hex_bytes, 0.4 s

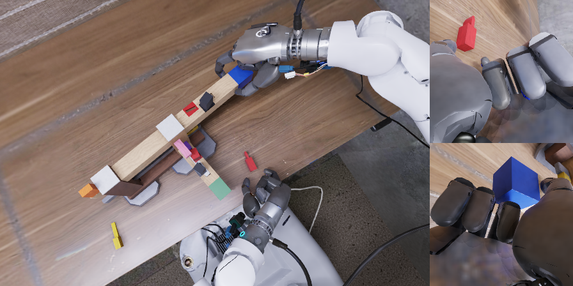R 38 578 260, -41 86 -32, 63 1 -78, 34, tips -24 -142 236, -20 -182 236, -4 -138 138, 19 -142 130, 32 -145 124. L 109 733 68, -34 50 80, 91 -4 41, 44, tips -52 141 230, -50 192 231, -18 138 131, 4 142 127, 22 144 123. Camera 768, 0 98 21, 100 0 0

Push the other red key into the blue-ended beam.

800800800800800800FFF8008008008008008008008008008008008008008008007878169357EE806804B6783285C7E582A7957EA800800800800800800800800800
